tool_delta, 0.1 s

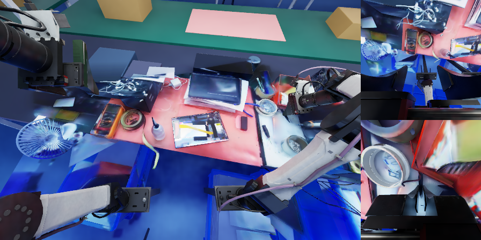R 537 528 326, -10 92 39, 99 4 15, 10. L -275 242 225, 0 89 46, 100 -1 2, 87. Camera 542, -1 88 48, 100 1 0

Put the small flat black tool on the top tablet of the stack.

R507502468491499514490
